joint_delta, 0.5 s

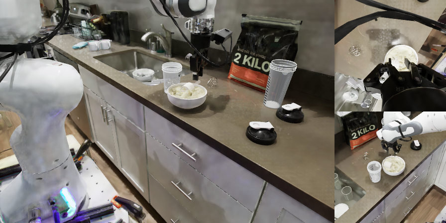R joints 43 14 -41 -114 10 125 -115, 588 36 129, 0 -2 -100, -92 -39 1, 51. Camera -20 -492 432, 56 66 -51, 76 -64 0

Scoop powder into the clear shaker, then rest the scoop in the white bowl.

R524359499479402420578537
